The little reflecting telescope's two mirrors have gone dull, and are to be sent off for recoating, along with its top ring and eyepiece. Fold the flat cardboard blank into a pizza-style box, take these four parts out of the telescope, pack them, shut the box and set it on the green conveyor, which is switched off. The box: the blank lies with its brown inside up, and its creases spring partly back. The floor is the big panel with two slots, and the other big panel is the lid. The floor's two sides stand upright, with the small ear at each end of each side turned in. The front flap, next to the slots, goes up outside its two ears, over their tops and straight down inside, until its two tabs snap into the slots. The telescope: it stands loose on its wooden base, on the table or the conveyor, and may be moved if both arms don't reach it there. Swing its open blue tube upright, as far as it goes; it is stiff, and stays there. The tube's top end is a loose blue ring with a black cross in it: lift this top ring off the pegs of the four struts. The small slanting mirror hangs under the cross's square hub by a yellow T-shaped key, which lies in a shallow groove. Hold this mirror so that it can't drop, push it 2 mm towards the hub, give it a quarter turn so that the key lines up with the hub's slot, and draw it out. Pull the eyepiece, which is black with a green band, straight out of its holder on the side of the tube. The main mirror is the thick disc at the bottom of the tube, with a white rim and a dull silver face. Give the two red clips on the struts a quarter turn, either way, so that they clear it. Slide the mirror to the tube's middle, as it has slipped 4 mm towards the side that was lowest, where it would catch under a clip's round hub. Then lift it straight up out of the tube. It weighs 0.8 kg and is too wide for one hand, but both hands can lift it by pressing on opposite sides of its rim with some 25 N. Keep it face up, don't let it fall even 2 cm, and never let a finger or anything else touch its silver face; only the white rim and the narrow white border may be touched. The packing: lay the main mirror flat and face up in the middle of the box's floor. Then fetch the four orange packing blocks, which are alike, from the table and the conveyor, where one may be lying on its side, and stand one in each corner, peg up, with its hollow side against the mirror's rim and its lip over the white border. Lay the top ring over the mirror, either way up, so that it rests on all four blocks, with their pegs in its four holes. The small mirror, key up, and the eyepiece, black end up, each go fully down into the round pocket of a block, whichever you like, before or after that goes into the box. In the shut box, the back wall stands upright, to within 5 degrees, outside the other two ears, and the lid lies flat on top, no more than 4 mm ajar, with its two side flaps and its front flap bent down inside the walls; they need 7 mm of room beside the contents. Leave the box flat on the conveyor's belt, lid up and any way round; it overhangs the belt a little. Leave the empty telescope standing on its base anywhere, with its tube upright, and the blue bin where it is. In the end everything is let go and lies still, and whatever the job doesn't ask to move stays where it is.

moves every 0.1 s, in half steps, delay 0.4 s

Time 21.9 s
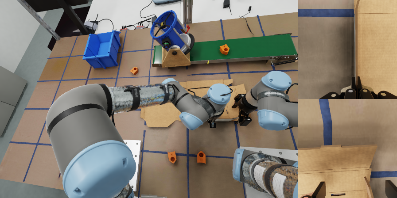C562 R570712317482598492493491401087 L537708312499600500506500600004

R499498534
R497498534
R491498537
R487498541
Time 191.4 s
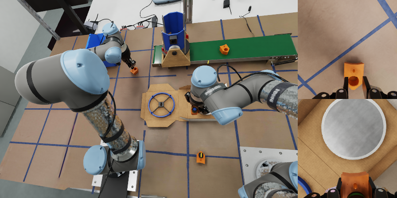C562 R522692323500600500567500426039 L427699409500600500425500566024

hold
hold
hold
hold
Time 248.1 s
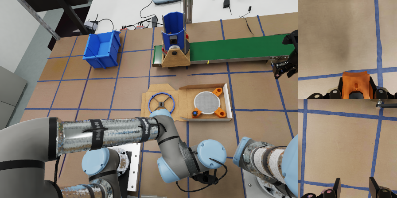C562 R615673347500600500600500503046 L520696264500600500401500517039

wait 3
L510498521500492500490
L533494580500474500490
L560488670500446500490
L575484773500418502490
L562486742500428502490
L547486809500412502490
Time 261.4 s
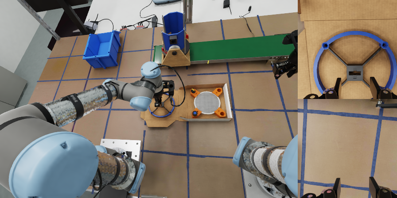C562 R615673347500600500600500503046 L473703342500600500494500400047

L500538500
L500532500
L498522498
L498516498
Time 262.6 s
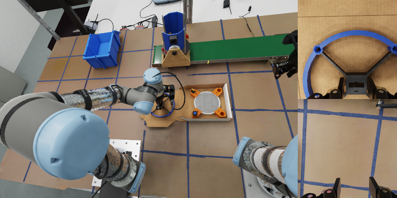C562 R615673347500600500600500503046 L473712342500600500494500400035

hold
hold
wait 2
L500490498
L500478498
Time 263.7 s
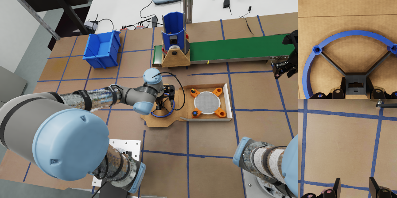C562 R615673347500600500600500503046 L473711342500600500493500400032

L502448502
L502446502
L502446500
L502446500
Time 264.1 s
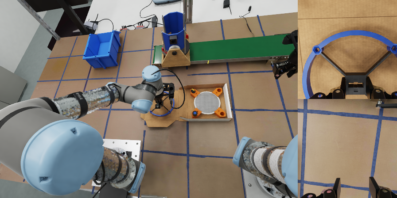C562 R615673347500600500600500503046 L473706342500600500493500400032

L502448500
L502460500
L502472500
L502482500
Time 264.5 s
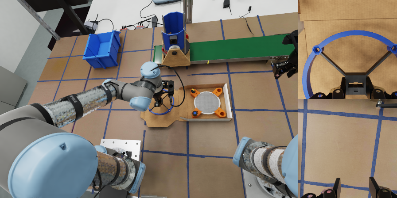C562 R615673347500600500600500503046 L473700342500600500493500400032

L502490502
L500494502
hold
hold
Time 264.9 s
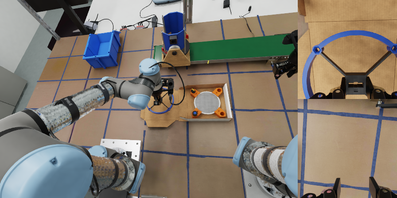C562 R615673347500600500600500503046 L473695342500600500493500400032

hold
hold
hold
L514500505
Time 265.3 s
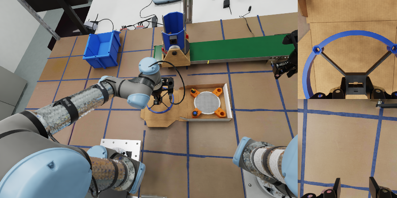C562 R615673347500600500600500503046 L473694342500600500493500400032

L557496513
L620492524
L695490528
L760496517
L721498508
L750508486
L756516461
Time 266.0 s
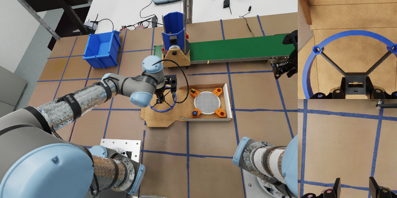C562 R615673347500600500600500503046 L482693344500600500493500400032

L704516461
L694520448
L653518451
L607514461
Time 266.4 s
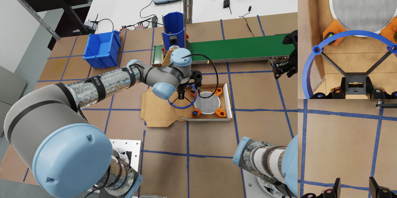C562 R615673347500600500600500503046 L508693346500600500493500400032

L568510472
L537506483
L519504490
L508502495
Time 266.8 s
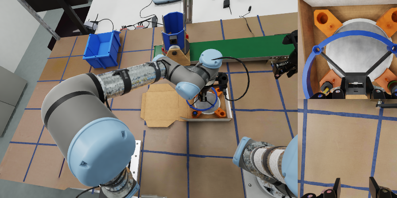C562 R615673347500600500600500503046 L534695340500600500493500400032

hold
L494500502
L492500503
L492498503
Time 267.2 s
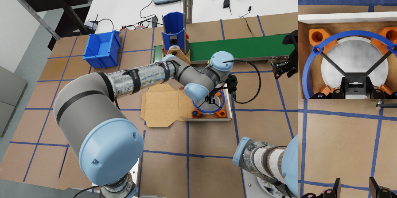C562 R615673347500600500600500503046 L539696338500600500493500400032

L492498503
L496498502
L498496502
hold
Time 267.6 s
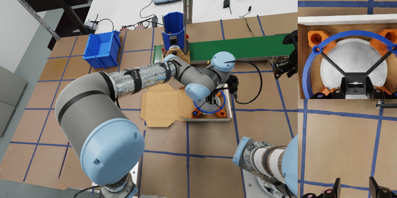C562 R615673347500600500600500503046 L539697338500600500493500400032

hold
hold
hold
hold
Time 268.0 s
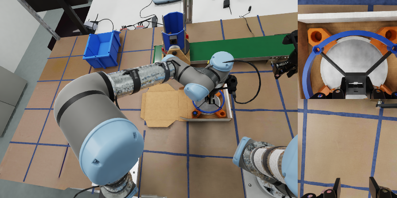C562 R615673347500600500600500503046 L538696338500600500493500400032

L502508500
L502516502
L502522502
L502528500
L500528500
L500526500
L500524498
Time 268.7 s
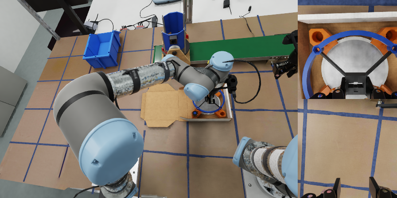C562 R615673347500600500600500503046 L538696338501600500493500400032

L498522498
L498520498
L498520498
L498518498
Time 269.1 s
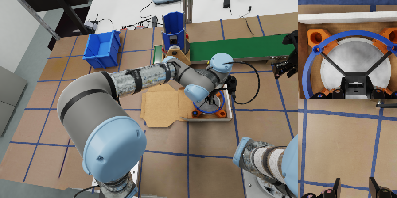C562 R615673347500600500600500503046 L539699338501600500493500400032

L498516498
L498514498
L498512498
L498512498
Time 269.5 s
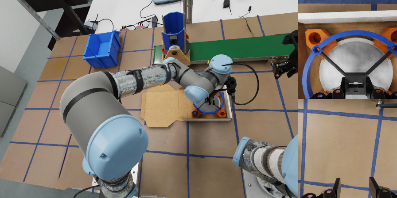C562 R615673347500600500600500503046 L539701338501600500493500400032

L496512496
L496512496
L498512496
L498512498
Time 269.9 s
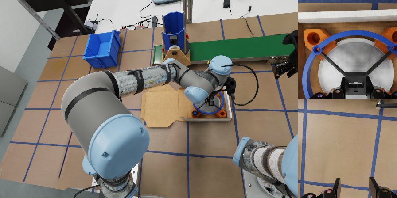C562 R615673347500600500600500503046 L539702338501600500493500400032

L498512498
L498512498
L498512498
L498514498
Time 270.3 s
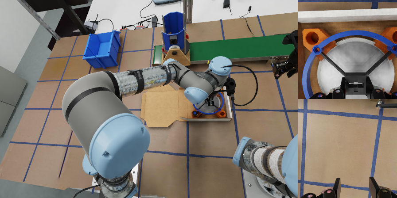C562 R615673347500600500600500503046 L539703338501600500493500400032

L498512498
L498512498
L498512498
L498512498
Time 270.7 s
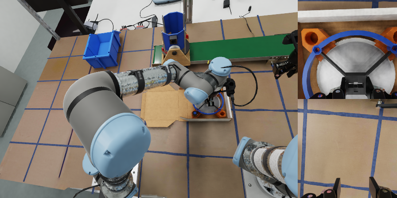C562 R615673347500600500600500503046 L539704338501600500493500400032

L498510498
L498510498
L498508498
L498506498
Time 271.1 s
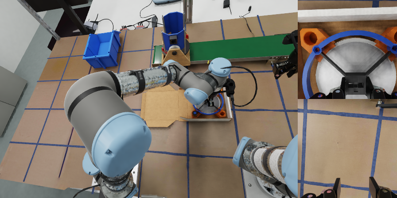C562 R615673347500600500600500503046 L539705338501600500493500400032

L498506500
L498504500
hold
hold
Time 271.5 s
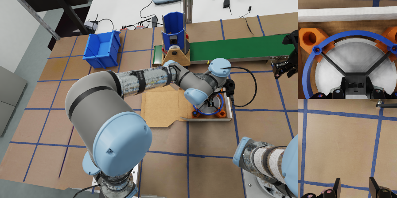C562 R615673347500600500600500503046 L539705338501600500493500400032

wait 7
L498504498498498502514
L498504498498498502510
L498504498498498502510
L498502498500498502510
L498502498500500500510
hold
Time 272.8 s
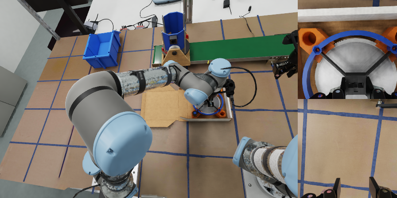C562 R615673347500600500600500503046 L539705338501600500493500400032

hold
L502496502
L502496502
L502496502
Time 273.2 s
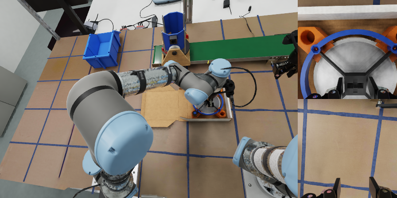C562 R615673347500600500600500503046 L538706338500600500494500400042

hold
hold
hold
L500488500
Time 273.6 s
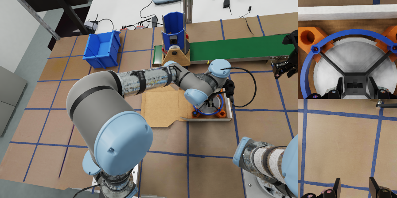C562 R615673347500600500600500503046 L538706338500600500493500400042

L500476500
L500466500
L500458500
L500456500
L500454500
L500454500
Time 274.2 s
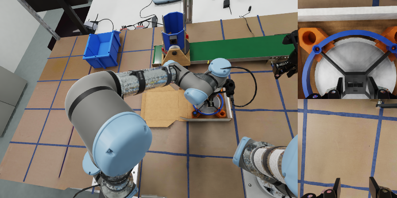C562 R615673347500600500600500503046 L538704338500600500493500400042

L500452500
L500452498
L500452498
L500464498
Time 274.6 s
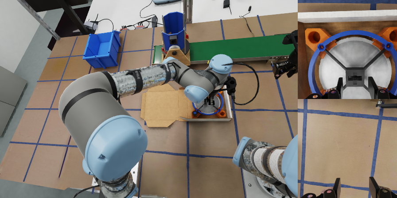C562 R615673347500600500600500503046 L538699338500600500493500400042

L500476498
L500488498
L500494498
hold
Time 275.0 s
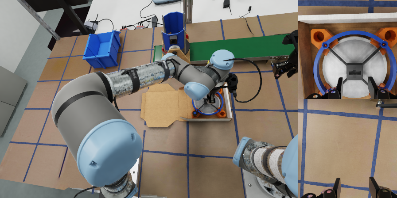C562 R615673347500600500600500503046 L538693338500600500493500400042

hold
hold
hold
hold
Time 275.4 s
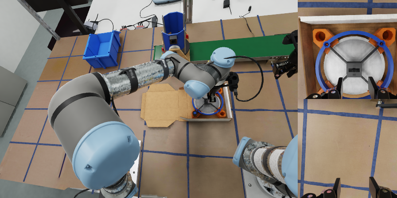C562 R615673347500600500600500503046 L538691338500600500493500400042

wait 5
L498504500
L492502505498502500500
L485502509498504500500
L475502516496508500500
L464502521496512500500
L454500528494516498500
L442498533494518497500
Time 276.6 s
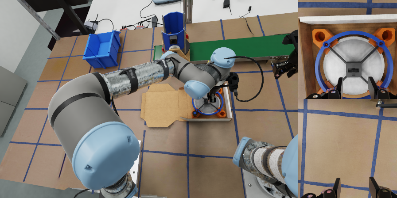C562 R615673347500600500600500503046 L538691338500600500493500400042

L433500538492522497500
L423500540492524495500
L415500543491528493500
L405502544491532493500
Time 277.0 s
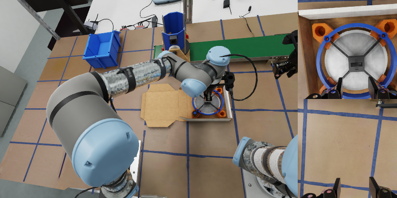C562 R615673347500600500600500503046 L534692340500600498489498401042

L399502544491534491500
L393502543491536489500
L387504541491538487500
L381504540491540485500
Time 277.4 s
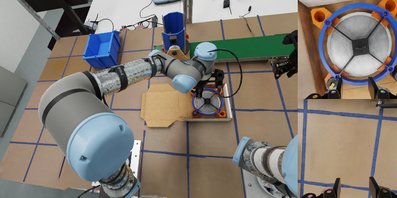C562 R615673347500600500600500503046 L525693345501600494479495402042

L377504536491542483500
L374504532492544481500
L374506526494544480500
L371506521496546478500
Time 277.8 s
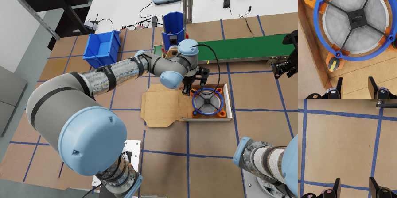C562 R615673347500600500600500503046 L511694351505599489462492408042

L373506514498546476500
L374506510500546474500
L376506506502546474500
L380508502504546472500
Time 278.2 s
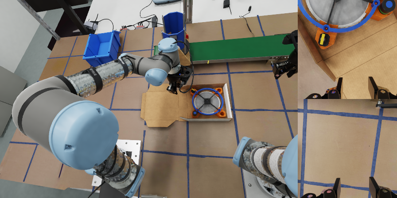C562 R615673347500600500600500503046 L496695354510598484445492417042

L381508498506546471500
L387508493508546469500
L391508489512544469500
L396508484513544469500
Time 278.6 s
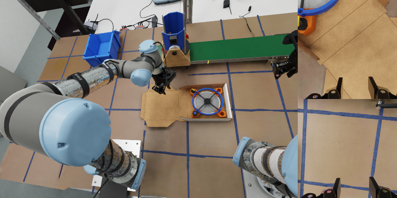C562 R615673347500600500600500503046 L480696356517597481430498429042

L404508480516542471500
L410508479520542470500
L416508477522540472500
L422508476524538472500
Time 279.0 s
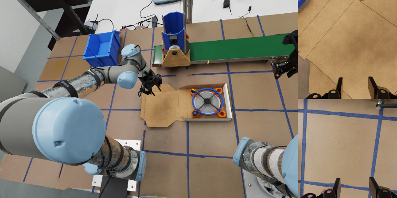C562 R615673347500600500600500503046 L468697355524595480419508442042

L428508476524536474500
L434508477526534476500
L440506477526534478500
L446506478526532480500
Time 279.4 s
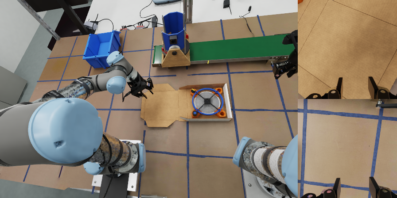C562 R615673347500600500600500503046 L456699352533593482412524460042

L452506480527530482500
L458506479527526482500
L462506481525524484500
L466506483525522486500
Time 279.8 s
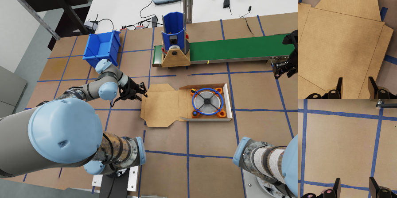C562 R615673347500600500600500503046 L449700349540591486410535474042

L471504486523520488500
L475504488521518490500
L479502490519514492500
L483502491515512493500
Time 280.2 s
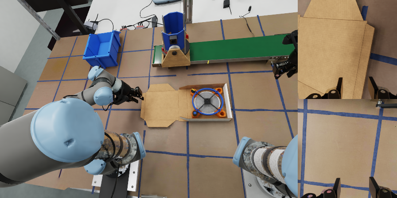C562 R615673347500600500600500503046 L443701346546588491411545491042

L487502493514508495500
L492500497510506497500
L494500498506504498500
L496498500
